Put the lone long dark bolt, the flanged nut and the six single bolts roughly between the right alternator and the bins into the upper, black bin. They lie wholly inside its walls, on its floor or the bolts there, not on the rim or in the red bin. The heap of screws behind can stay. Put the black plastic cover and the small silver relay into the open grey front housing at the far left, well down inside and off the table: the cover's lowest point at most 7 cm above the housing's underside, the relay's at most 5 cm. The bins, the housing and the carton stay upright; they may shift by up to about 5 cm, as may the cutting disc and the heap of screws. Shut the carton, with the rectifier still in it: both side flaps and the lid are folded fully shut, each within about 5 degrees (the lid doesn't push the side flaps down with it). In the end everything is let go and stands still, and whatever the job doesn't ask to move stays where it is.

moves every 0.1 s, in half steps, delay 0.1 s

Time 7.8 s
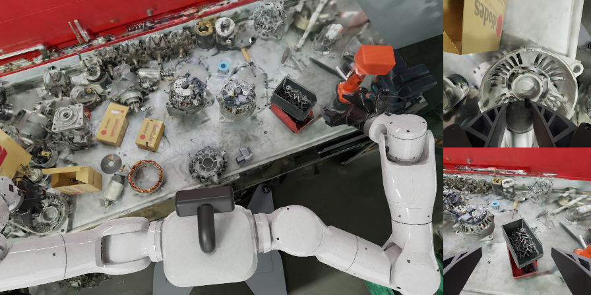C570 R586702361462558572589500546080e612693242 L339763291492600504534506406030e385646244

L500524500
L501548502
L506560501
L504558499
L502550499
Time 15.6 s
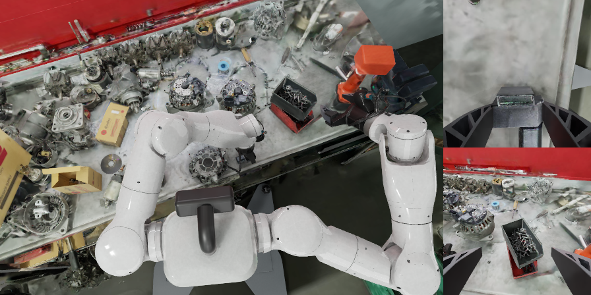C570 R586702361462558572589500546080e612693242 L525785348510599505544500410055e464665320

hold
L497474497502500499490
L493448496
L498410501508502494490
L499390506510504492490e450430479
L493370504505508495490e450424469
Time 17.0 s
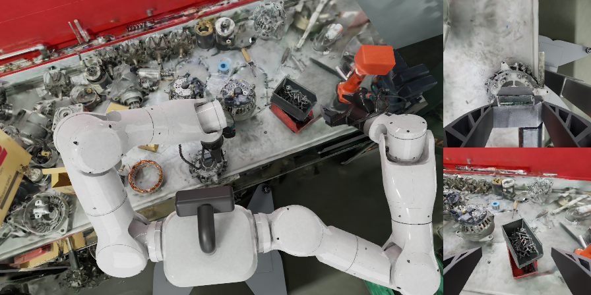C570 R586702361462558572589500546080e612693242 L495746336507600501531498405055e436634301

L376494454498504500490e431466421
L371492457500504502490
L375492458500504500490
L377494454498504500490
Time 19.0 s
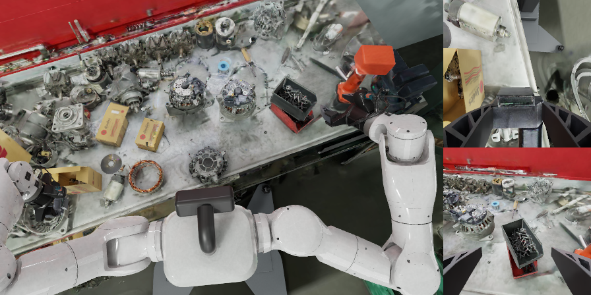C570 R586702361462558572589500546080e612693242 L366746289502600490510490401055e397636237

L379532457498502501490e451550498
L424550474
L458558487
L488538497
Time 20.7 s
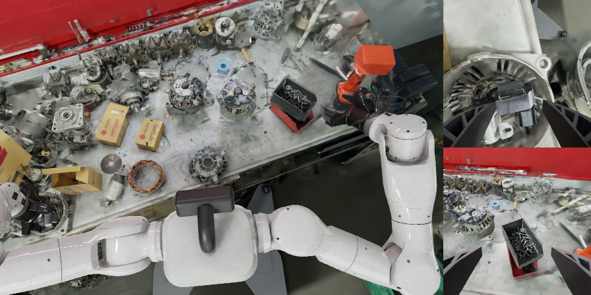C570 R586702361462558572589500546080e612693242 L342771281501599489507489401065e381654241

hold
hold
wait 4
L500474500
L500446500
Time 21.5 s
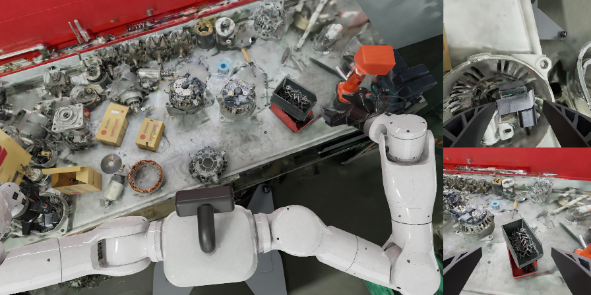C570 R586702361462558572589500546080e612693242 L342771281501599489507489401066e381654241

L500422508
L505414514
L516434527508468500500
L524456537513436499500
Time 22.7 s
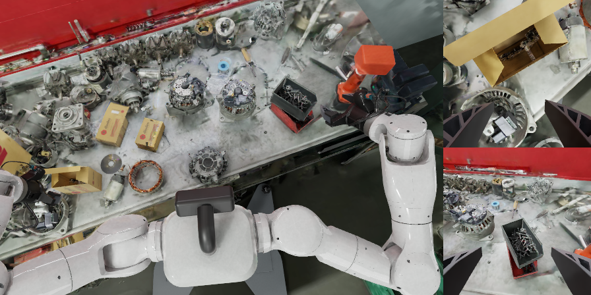C570 R586702361462558572589500546080e612693242 L358748300505599515594501466070e391646230

L539476549515438498500
L538478547516444496500
L523484531511470499500e506498493
L511492513504496499500e509484506
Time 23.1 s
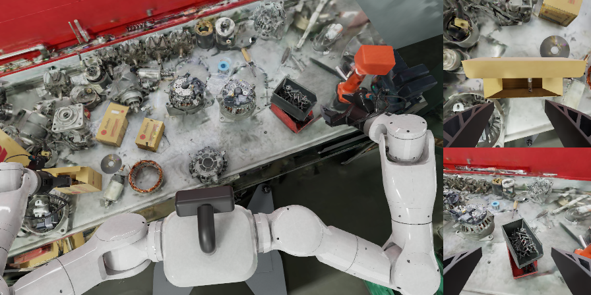C570 R586702361462558572589500546080e612693242 L363744308497597524600501509070e391651223

L497498497
hold
hold
hold
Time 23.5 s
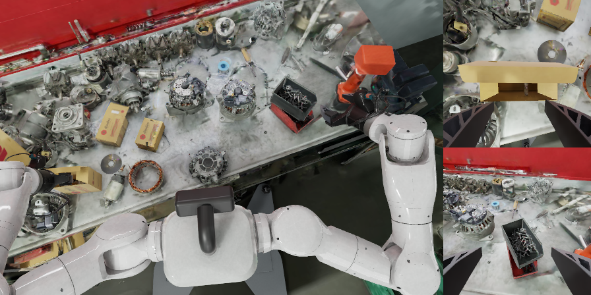C570 R586702361462558572589500546080e612693242 L365743309497597526599500511070e392649224

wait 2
L498518514512500503500
L499534527523500506500
L506548524516500502500e488510505
L504550524e477510525
L503544511
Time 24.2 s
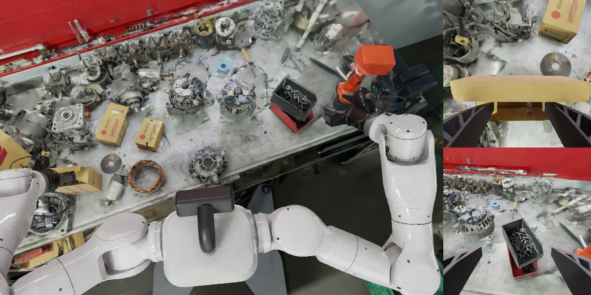C570 R586702361462558572589500546080e612693242 L364749315494593537599502511070e390651224

L503534503
L500518500
L500508498
hold
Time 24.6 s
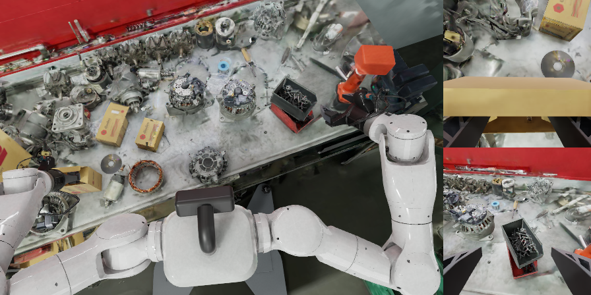C570 R586702361462558572589500546080e612693242 L364755316495593536599501511070e388652227

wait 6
L501472494494500499500
L502444486486500498500
L497412489482500497500
L499398487478500497500e538436530
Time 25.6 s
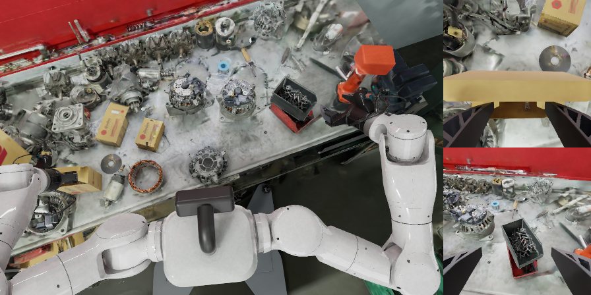C570 R586702361462558572589500546080e612693242 L365750314496595530599501511070e389650226

L491422535474498497500e509444587
L484456572467498500500
L493500593470502496500
L492522589470502496500e522470696
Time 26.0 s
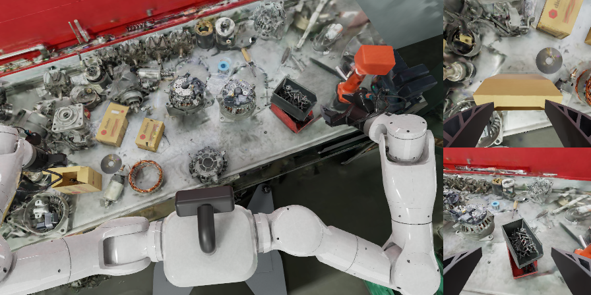C570 R586702361462558572589500546080e612693242 L364734322499599511599500512070e391640245

L496546532480500499500e526482624
L498560483491500502500
L506546444
L510526436e527474484
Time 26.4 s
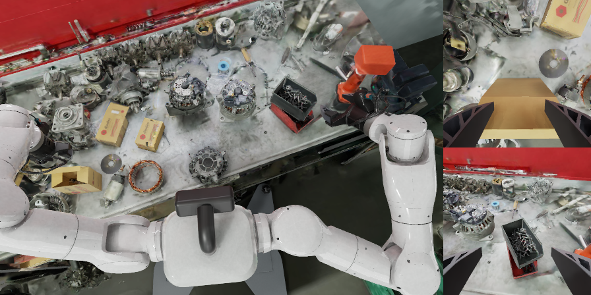C570 R586702361462558572589500546080e612693242 L363742326499600500599501511070e395636265

L509526440e534470496
L505534441
L506538460
L506536477
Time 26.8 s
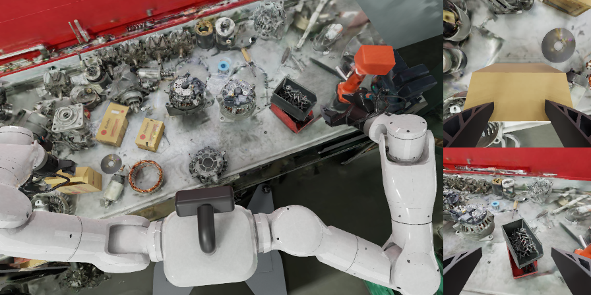C570 R586702361462558572589500546080e612693242 L364748315499600500599501511070e398633263

L505532487e501502519
L504530491e502502523
L502516492
L503506497
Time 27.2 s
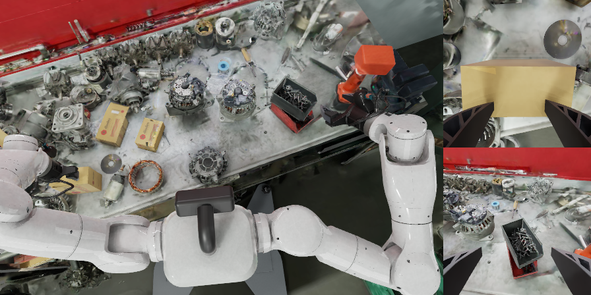C570 R586702361462558572589500546080e612693242 L364754313500600501599500511070e398633265

hold
hold
L503478497
L502452492
L498418491
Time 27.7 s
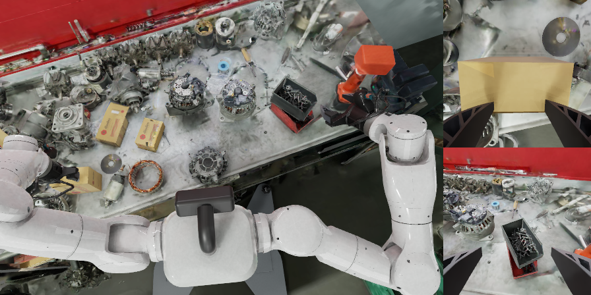C570 R586702361462558572589500546080e612693242 L365752312501600500599499511070e399632264

L499400489
L496408491e562462485
L493424494e556468498
L493458494
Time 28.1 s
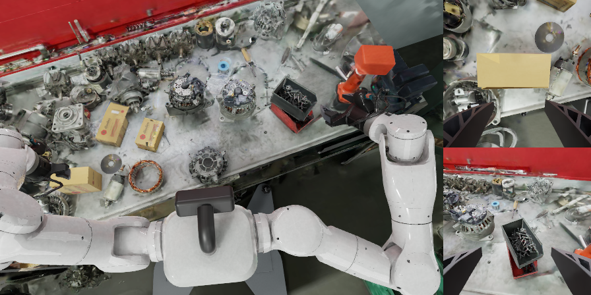C570 R586702361462558572589500546080e612693242 L366737310502600501599498511070e408626260

L494486499
hold
hold
R495500503500498502500e501502504
R478502513499496506500e504504516
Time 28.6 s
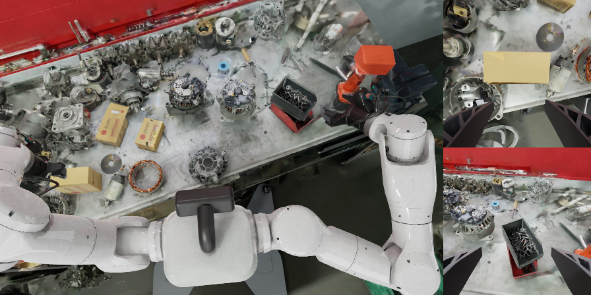C570 R586702361462558572589501546080e613693242 L365732309500600500599500511070e411624260

R456506526498492514500e510506534
R433510535497488520500e512510549
R415512542494484523500e514508566
R393512547490480524500e514504582
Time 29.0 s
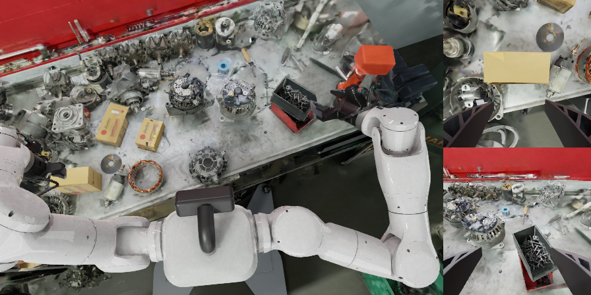C570 R576703366452554569585511551080e614694249 L365732309500600500599500511070e411624260

R379514547486480523500e511496596
R367516545482478520500e505488602
R363520537479478517500e497476609
R364526531475482510500e489462609
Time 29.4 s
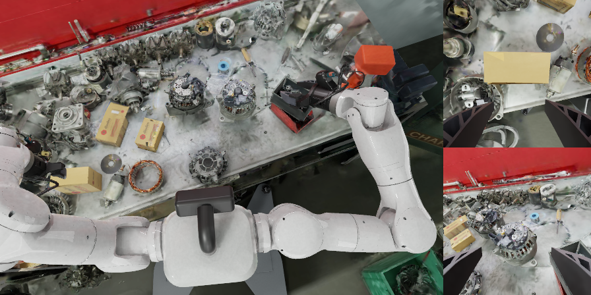C570 R554706374436551557575528559080e616694265 L365732309500600501599500511070e411624260

R372536523471484501500e479448608
R383544515469488492500e469432604
R408552512469496484500e458418591
R435556510471500476500e452410576
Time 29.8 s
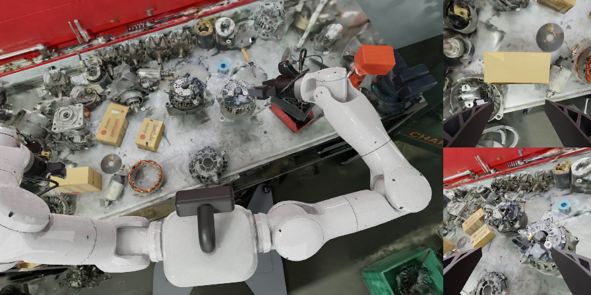C570 R526713380430561537569544558080e611681289 L365732309500600501599500511070e411624260

R468556512473508468500e442402564
R498550516476514463500e436398548
R526540519481520460500e432400530
R554528524488526458500e432404516
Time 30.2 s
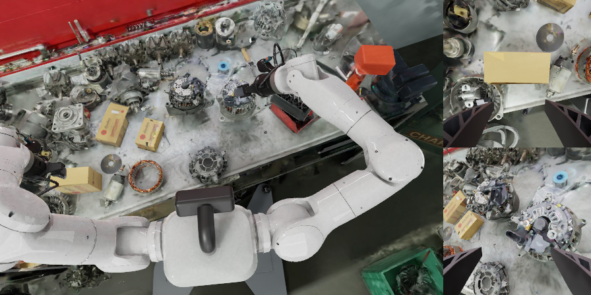C570 R520722381444578528579540547080e601665300 L365732309500600500599500511070e411624260

R572512525492528459500e431410503
R582496525495530462500e434418493
R587482524499530465500e439430487
R584474519502528469500e447442482
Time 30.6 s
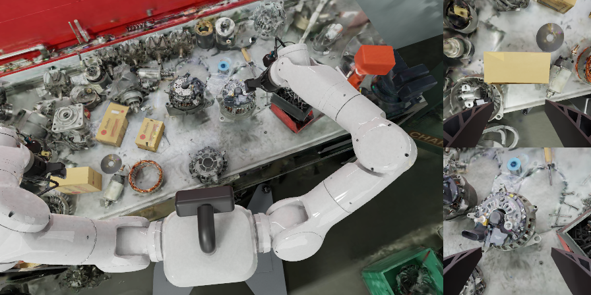C570 R535725386477592530596516524080e587645301 L365732309500600500599500511070e411624260

R572470516504524476500e455454482
R555474512504518483500e467468485
R533482506502510490500e480482491
R514492502e491492496
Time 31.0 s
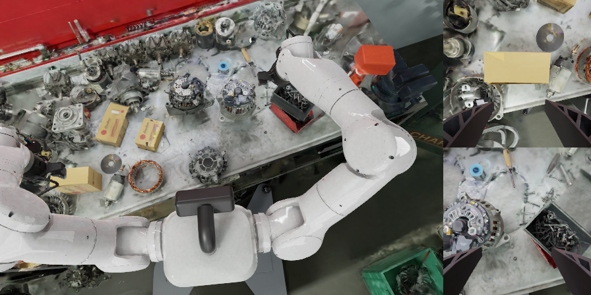C570 R547720389495594534599502510080e579637298 L365732309500600500599500511070e411624260

R504498501
hold
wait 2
R506512493500478485500
R509524488501454473500
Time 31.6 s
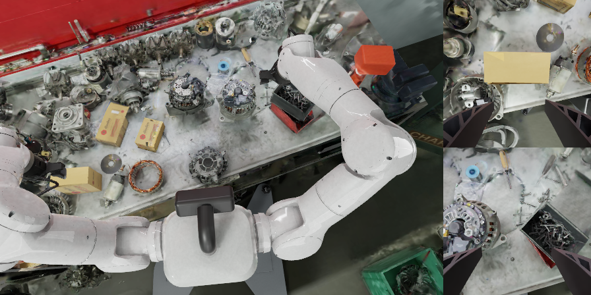C570 R549720389498594535599498512080e579637298 L365732309500600500599500511070e411624260

R504534484502438469492
R504538483503432466492e525518500
R503538480503430466490e512506495
R511538480502430461494
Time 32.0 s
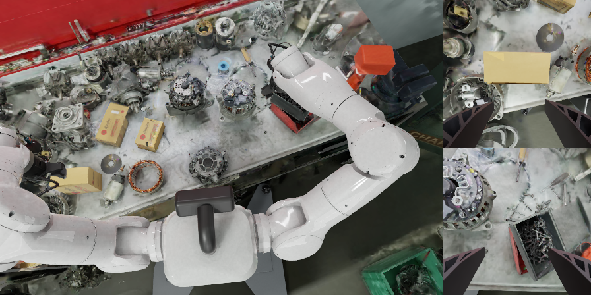C570 R551726387505593537580474553072e583640299 L365732309500600500599500511070e411624260

R511538480500430461492
R509540480496432460494e462470494
R512538478494434457492e441458497
R519536480493434453495
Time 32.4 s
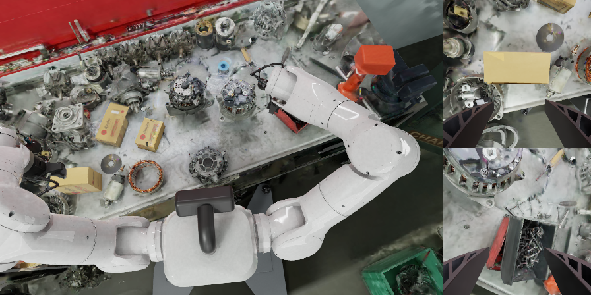C570 R553734384511590542534457584062e580638298 L365732309500600500599500511070e411624260

R515544481493432455493
R513548483493432455494
R511566480491444461495
R510578484492454465500
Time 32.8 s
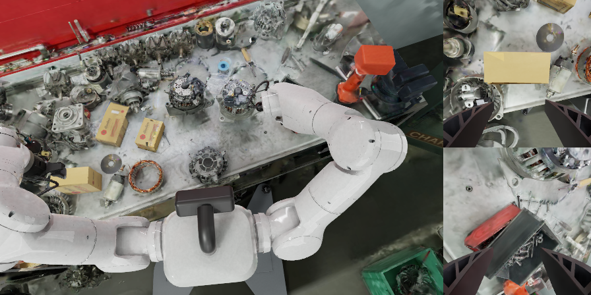C570 R556741381518587546482457588054e571633299 L365732309500600500599500511070e411624260

R507592487492464473500
R502596490493472480500
R502598492494476482500
R501594496494478482500
